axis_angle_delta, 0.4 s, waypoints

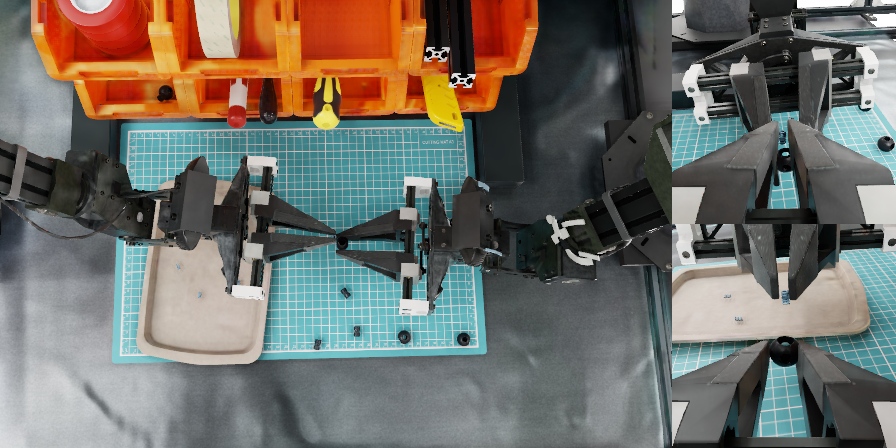R -63 -45 67, 9 99 -11, 99 -10 -9, 13. L -58 -18 101, -12 -99 -2, -99 12 1, 2. Camera -176 -5 800, 18 -4 -98, -3 -100 3

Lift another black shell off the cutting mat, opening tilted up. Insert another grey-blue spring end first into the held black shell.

right position: 0.3 0.9 0.7; rotation: 0.76 -0.61 -0.21 8.1; gripper: 0.0
left position: 0.0 0.0 0.0; rotation: 0.96 0.18 0.21 0.3; gripper: 0.0
